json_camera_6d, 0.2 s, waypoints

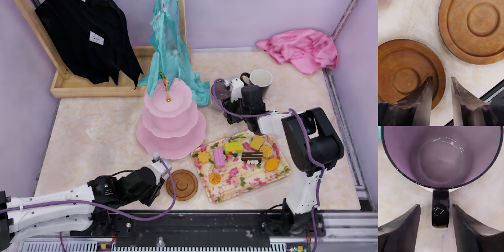R 159 -58 1093, -38 -30 87, 86 -45 22, 43. L -114 215 954, 47 -3 88, 74 56 -37, 24. Camera 954, -5 -50 -86
{"right": {"position": [0.159, -0.058, 1.093], "rotation": [-0.326, -0.841, -0.433, 0.865, -0.450, 0.223], "gripper": 0.043}, "left": {"position": [-0.114, 0.215, 0.954], "rotation": [0.484, -0.826, -0.289, 0.739, 0.562, -0.370], "gripper": 0.024}}

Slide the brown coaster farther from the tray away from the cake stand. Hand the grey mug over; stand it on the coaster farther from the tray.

{"right": {"position": [0.157, -0.070, 1.090], "rotation": [-0.302, -0.827, -0.474, 0.874, -0.439, 0.208], "gripper": 0.000}, "left": {"position": [-0.116, 0.218, 0.957], "rotation": [0.491, -0.822, -0.289, 0.735, 0.569, -0.369], "gripper": 0.000}}
